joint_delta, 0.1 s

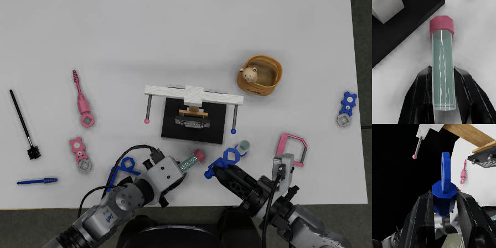R joints 23 -37 2 -40 91 31 13, 186 -60 198, 62 78 -10, 29 -35 -89, 22. L joints -7 39 -43 -16 -16 29 -7, 201 14 13, 43 -64 -64, -83 -56 0, 21. Camera 109 0 1028, 18 0 -98, -1 -100 0

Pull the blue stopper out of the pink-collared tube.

R501500500500500500500478 L499499499501501499500479
